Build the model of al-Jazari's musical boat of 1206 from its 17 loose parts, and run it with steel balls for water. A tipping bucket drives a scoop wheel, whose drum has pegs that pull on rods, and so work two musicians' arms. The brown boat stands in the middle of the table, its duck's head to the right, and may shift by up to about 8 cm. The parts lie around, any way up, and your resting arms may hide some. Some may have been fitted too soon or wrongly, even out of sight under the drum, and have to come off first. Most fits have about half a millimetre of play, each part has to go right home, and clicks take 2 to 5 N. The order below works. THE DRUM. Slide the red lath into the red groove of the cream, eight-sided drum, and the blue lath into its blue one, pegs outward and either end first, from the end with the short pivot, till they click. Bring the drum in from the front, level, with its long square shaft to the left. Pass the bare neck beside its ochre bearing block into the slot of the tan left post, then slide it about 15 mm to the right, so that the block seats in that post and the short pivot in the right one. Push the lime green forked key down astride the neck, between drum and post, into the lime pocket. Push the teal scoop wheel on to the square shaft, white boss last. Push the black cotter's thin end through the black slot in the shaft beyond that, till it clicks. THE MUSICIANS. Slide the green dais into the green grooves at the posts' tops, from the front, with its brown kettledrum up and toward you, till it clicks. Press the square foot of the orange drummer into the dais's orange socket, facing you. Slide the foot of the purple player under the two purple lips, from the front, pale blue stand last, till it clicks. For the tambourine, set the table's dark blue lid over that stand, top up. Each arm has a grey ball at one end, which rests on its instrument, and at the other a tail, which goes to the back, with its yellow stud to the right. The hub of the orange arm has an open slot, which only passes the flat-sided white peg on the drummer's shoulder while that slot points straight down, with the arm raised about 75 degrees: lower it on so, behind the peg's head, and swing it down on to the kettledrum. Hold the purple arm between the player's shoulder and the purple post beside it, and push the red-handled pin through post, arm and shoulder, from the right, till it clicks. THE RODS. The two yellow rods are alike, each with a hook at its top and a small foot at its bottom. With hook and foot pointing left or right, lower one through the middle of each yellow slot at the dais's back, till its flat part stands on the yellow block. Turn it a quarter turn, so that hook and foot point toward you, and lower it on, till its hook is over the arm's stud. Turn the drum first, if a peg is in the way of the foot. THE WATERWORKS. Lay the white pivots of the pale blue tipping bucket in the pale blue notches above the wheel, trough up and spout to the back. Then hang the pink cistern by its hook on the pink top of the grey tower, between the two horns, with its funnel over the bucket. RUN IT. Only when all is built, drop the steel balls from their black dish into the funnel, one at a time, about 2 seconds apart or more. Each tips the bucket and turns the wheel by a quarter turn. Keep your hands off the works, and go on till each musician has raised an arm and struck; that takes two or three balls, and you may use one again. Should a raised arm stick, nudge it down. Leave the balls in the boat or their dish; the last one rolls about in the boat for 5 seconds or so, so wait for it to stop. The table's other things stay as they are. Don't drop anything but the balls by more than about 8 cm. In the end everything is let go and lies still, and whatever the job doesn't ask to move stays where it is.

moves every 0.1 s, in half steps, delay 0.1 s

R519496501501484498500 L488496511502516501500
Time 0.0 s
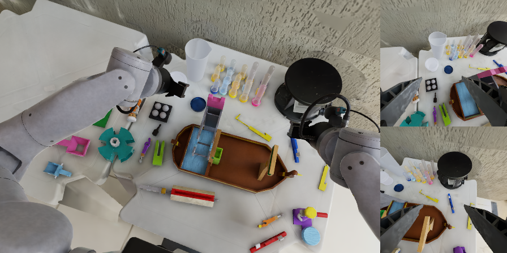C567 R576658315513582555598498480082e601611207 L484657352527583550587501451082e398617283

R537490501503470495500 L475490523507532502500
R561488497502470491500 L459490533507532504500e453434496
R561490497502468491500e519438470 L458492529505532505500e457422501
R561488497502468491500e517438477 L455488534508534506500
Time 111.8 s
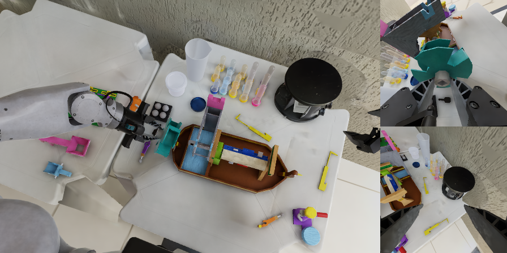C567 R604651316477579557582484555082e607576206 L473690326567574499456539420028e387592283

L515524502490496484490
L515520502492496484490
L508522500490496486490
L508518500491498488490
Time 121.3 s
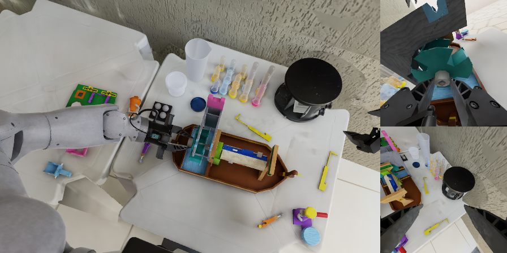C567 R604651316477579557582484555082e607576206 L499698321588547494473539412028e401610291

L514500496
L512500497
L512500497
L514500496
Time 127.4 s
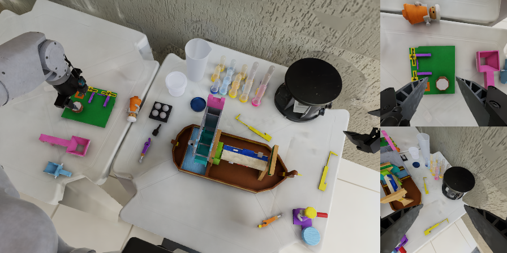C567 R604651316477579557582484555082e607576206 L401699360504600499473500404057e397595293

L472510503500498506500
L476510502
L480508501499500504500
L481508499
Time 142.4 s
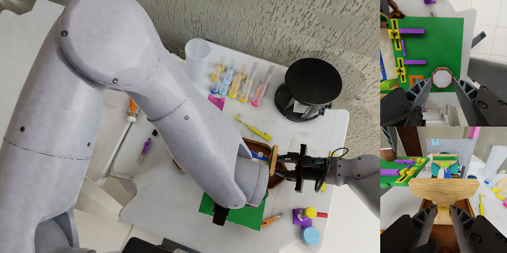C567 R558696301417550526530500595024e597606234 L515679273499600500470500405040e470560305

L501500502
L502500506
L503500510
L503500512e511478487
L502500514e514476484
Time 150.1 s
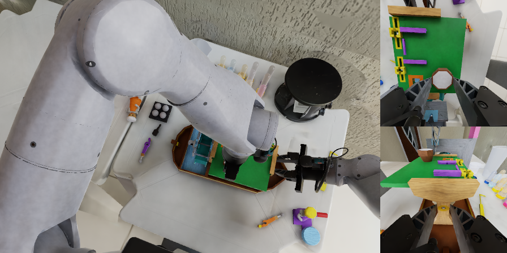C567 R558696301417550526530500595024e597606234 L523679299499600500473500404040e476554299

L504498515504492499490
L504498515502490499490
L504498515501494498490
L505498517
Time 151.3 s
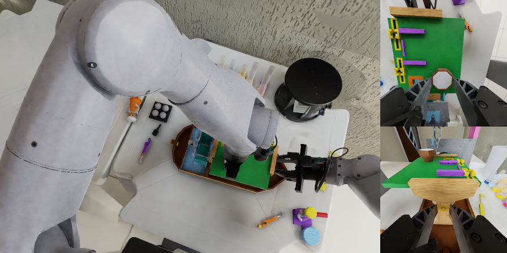C567 R558696301417550526530500595024e597606234 L524679299499600499473499404040e476554299

L506498523506490498490
L506498523506490498490
L507498525506494498490
L507498525505498497490
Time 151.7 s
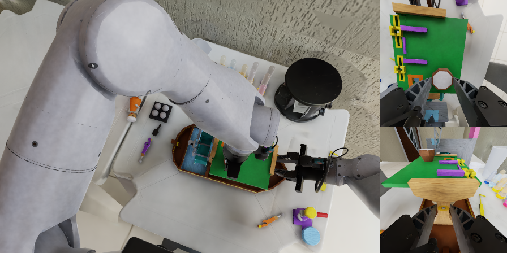C567 R558696301417550526530500595024e597606234 L524679299498600499478499402040e476554300

L507498527505502497490
L509498527505506497490
L508498529507510496490e507494494
L508498529508510498490
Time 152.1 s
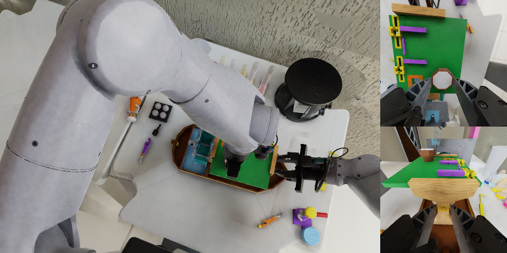C567 R558696301417550526530500595024e597606234 L524679300499600499476498403040e476554300

L507496525506506498490
L503496520
L504496515504496499490
L505496517504492499490
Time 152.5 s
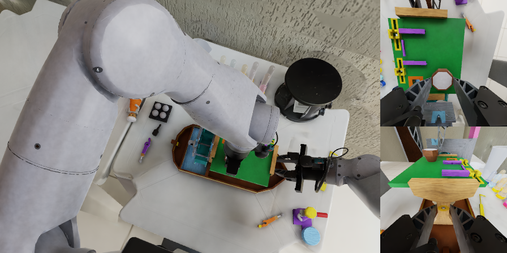C567 R558696301417550526530500595024e597606234 L525680302499600500473500404040e477554299

L505496517504490499490
L505496519504490499490
L505496519503494497490
L507496521
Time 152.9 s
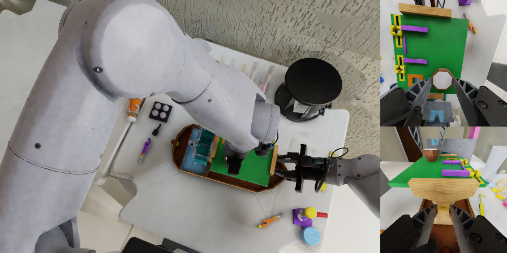C567 R558696301417550526530500595024e597606234 L524679302498600500478499402040e477554299

L507496521505502497490
L508496523506508498490
L508496523506506498490
L506496523
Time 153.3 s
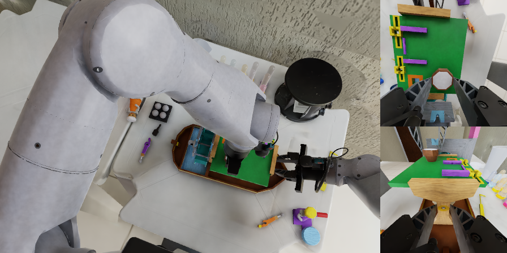C567 R558696301417550526530500595024e597606234 L524679302498600499476499403040e477554299

L506496521
L506496521
L506496523
L506496523
L506496521
L506496521
R500500500500500500516 L506496523
R502502499500500500516 L506496523
R517492494500500500513 L506496521
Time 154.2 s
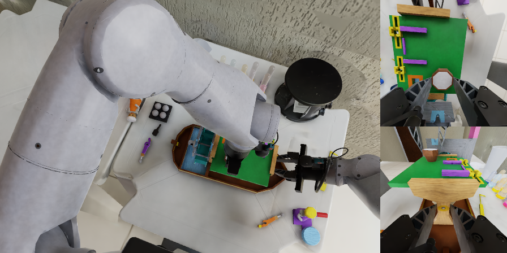C567 R558696301417550526530500595031e597606234 L524680302498600499476499403040e477554299

R532482490 L506496521
R545476490 L506496523
R547474492 L506496523
R556466494500510492500 L504498515503500497514
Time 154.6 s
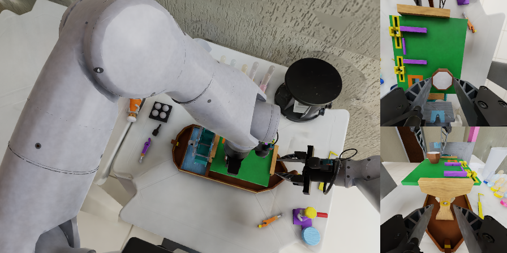C567 R562693298417550525529501596038e598605232 L524680302498600499476499403040e477554299

R565460496496520485500 L504500507502500499509
R548466496497516488500 L502500506502500499506
R551456505496520486540 L500480500
R559446514495528481540 L500460500
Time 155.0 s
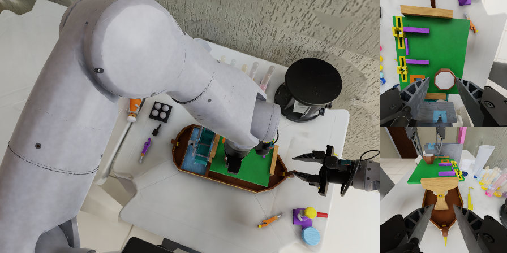C567 R573687298425558532539500592045e604596224 L525679303499600501476500403049e477554299

R564432523497528482530 L501454502
R554436525498524484511 L501460502
R544446526498520486500 L499466498
R540444527501520487500 L487468499498492494500
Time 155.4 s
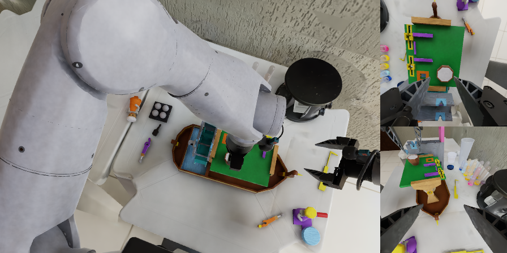C567 R583676302440568542556498583082e607587214 L525671303499600501476501403048e474548297

R543442530501522487500 L475468500496482486500
R541442531501522487500 L472468503498480484500
R542442533501522487500 L458470507498480486500
R542442533501522487500 L445472510499478488500
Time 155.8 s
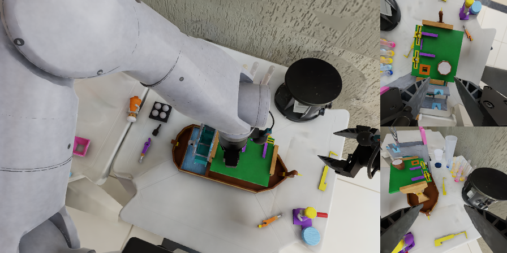C567 R591666307454574549568493573082e607583209 L521665303508600500487501401048e464543298

R542442533501520489500 L441474511501478489500
R543442530501522489500 L438482514501476487500
R545442530501524487500 L430488518501476487500
R540446525501520489500 L432490518501476489500
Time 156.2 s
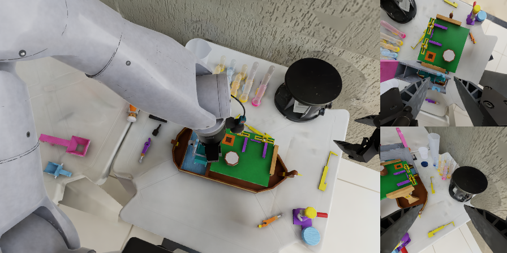C567 R600656313470578554578488562082e607581206 L510661307517598504504503400048e448538298

R520468513502510493500e500504492 L437496520501476489500e411508498
R507488504e500508494 L436504525503474489500e407518499
R501504496 L442508521501476489500
R503502497 L443514521502478491500
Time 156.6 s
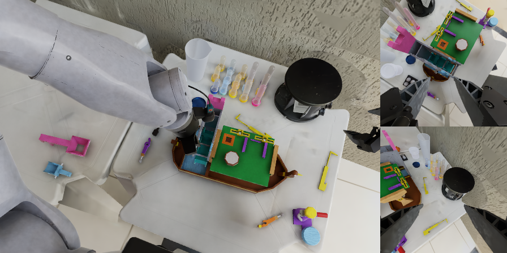C567 R604650316477579557581483556082e607580205 L498660312523597509520505402048e432539298

L442520530506474490500
L448520522504476491500
L450526521504476491500
L449534528506474490500e439540497
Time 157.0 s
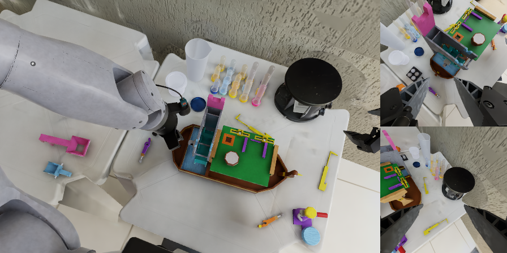C567 R604650316477579557581483556082e607581205 L486664318528594518539506408048e419543296

L454534520502478491500e448540497
L457538517502478491500
L455544526506474490500
L459542519504478491500
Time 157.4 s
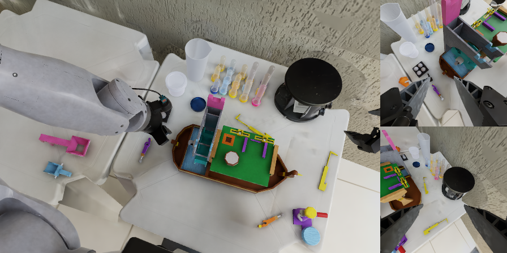C567 R604650316477579557581484556082e607581205 L477670324530591528555508417048e410550296

L459546517504478493500
L456550522506474492500
L460546512502478493500e468548498
L459548511504478493500e470552495
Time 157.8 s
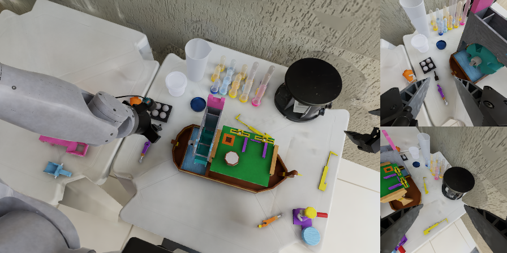C567 R604650316477579557581484556082e607581205 L469679330530588538569508428048e404559296

L459552517510472489500
L465546507506478492500
L464546505504478491500
L460548512510474489500
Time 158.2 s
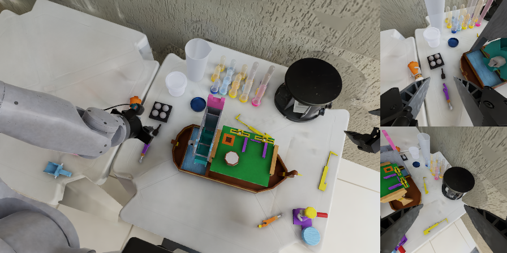C567 R604650316477579557581484556082e607581205 L461688333528583548581507442048e400568296

L462542504507480494500
L463544499504480493500
L457546509512474489500
L463540499507480494500
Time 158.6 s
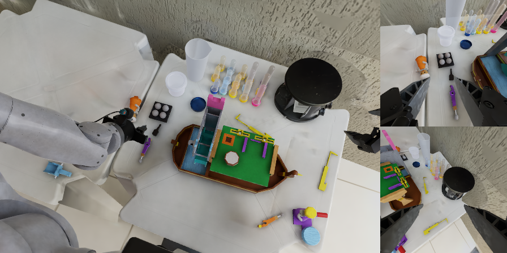C567 R604650316477579557581484556082e607581205 L453695337524577559590505457048e398577296

L467540498505482495500
L468536510510478491500
L466538503509482494500
L483534506505488497500
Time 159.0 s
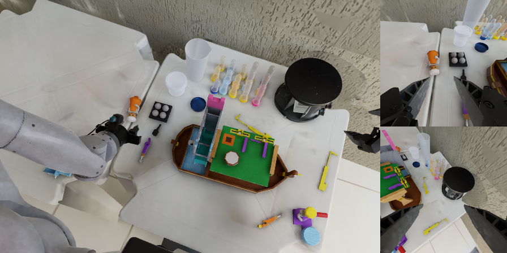C567 R604650316477579557581484556082e607581205 L446703339518571568596502473048e399585297

L491528513503490497500
L500520515505492497500e506530500
L499518511503494497500
L500516506503496497500
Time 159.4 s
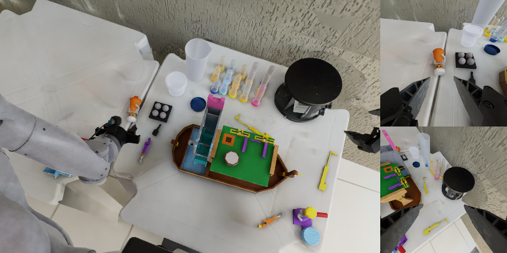C567 R604650316477579557581484556082e607581205 L443708342513569572598501481048e401591298

L500512506503496497500
L503512503
L503510505502498499500
L503508505
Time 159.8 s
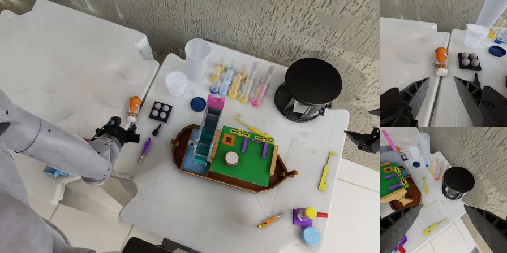C567 R604650316477579557581484556082e607581205 L442710343511567573599500484048e402594298

L503508503501498498500e492514492
L503506503e489514488
L498506499
hold
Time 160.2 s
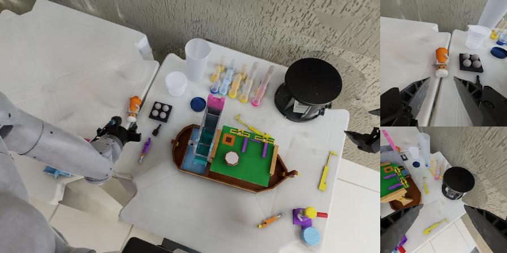C567 R604650316477579557581484556082e607581205 L442711345511566574599500486048e402596298

hold
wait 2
L503514512
L504524522502500499500
L506524523
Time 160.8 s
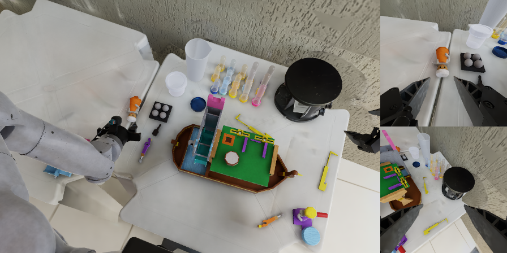C567 R604650316477579557581484556082e607581205 L442713346511566574599500486048e403598298

L507516511
L505512511
L505512511e498514494
L505510511e498514494
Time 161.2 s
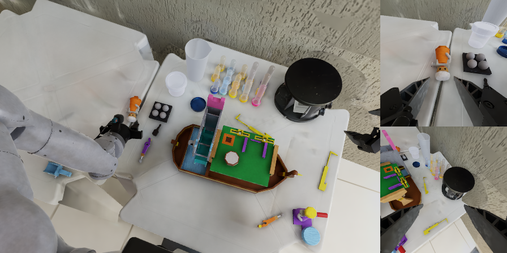C567 R604650316477579557581484556082e607581205 L443716349511565575599500486048e405601299

L500506506
L499506504
L504508507
L504508507
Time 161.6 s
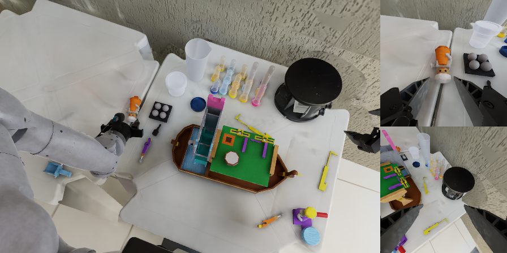C567 R604650316477579557581484556082e607581205 L443717351511565575599500486048e405602298

L506508507
L503508505
L505504503500502500460
L502502501500502500460
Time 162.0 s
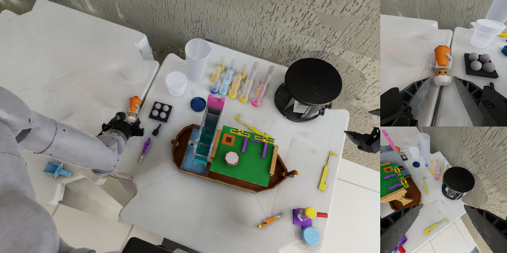C567 R604650316477579557581484556082e607581205 L443719352511565575599500486048e406603298

L504502499500502500467
L504502499500500500470
L503502497500500500470
L501502498500500500470
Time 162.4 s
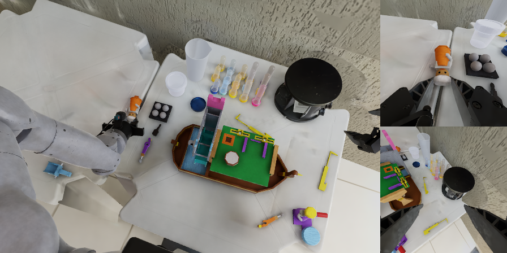C567 R604650316477579557581484556082e607581205 L443719353511565575599500485031e406603298

hold
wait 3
L499482498
L499462498
L500448506501506504490
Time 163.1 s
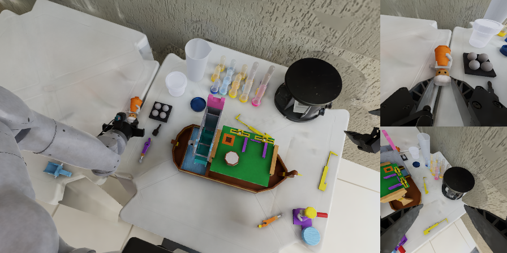C567 R604650316477579557581484556082e607581205 L444717352511566575599500485031e405602298

L501446510504512507490
L504442514506522515490
L508438514506528521490
L514428521507528521490
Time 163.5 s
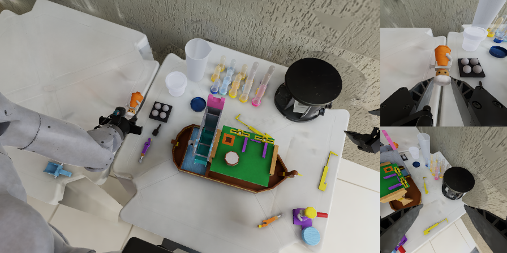C567 R604650316477579557581484556082e607581205 L444709352515566574596507475031e401595297

L517422525507528521490e462454475
L521416526507528521490e458456467
L524412527507528521490
L530408527507528521490
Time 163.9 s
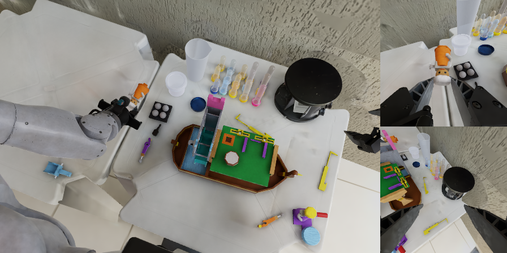C567 R604650316477579557581484556082e607581205 L448695355519566572586525454031e395586294

L531404525507528521490
L537402521507528521490
L539400521507528521490
L544402518507528521490
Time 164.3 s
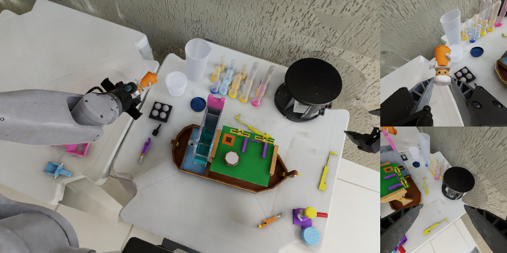C567 R604650316477579557581484556082e607581205 L454676358523569569565542436031e389577287

L543402516507528521490e486486479
L546406509506528521490e490488486
L548406508507528521490
L552410501508530523490
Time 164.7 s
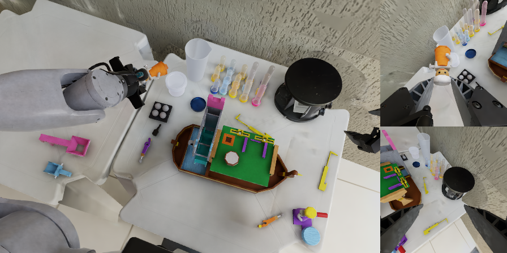C567 R604650316477579557581484556082e607581205 L461662359525571565545552427031e387574284

L551412499508530523490
L554418494508530523490
L553422490508530523490
L554430486508532523490
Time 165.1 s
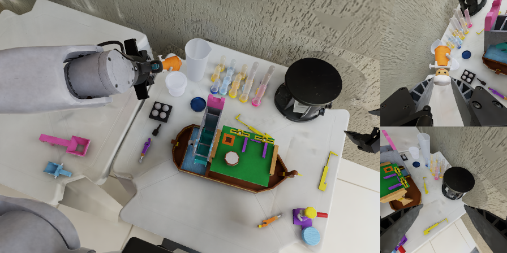C567 R604650316477579557581484556082e607581205 L472645357526574562515560421031e392564287

L554436484508532523490
L555444480508530525490
L554448476508530525490
L555458471508532523490
